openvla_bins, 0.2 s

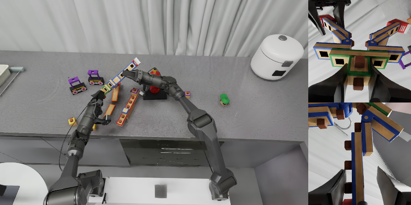R -137 -141 851, -96 -24 -13, 9 18 -98, 50. L -249 -36 829, 25 -83 50, -54 31 78, 31. Camera 870, 0 -55 -83

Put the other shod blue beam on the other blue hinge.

141 131 129 127 128 129 130 121 124 125 128 137 116 0
